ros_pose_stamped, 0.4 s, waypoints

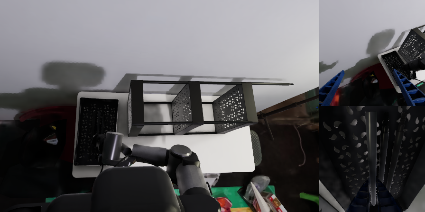R 302 77 37, 28 19 -94, 4 98 21, 12. L 243 420 545, 77 -30 -56, -37 -93 -2, 101. Camera 147 1 1196, 26 -18 -95, -3 -98 18
right_pose: {position: {x: 0.3025, y: 0.0773, z: 0.0372}, orientation: {x: 0.033, y: 0.984, z: 0.103, w: 0.140}}
right_gripper: {position: 0.0117}
left_pose: {position: {x: 0.2433, y: 0.4201, z: 0.5455}, orientation: {x: 0.866, y: -0.172, z: 0.463, w: 0.082}}
left_gripper: {position: 0.1010}

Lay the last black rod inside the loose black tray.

right_pose: {position: {x: 0.3033, y: 0.0768, z: 0.0225}, orientation: {x: 0.030, y: 0.984, z: 0.101, w: 0.141}}
right_gripper: {position: 0.0267}
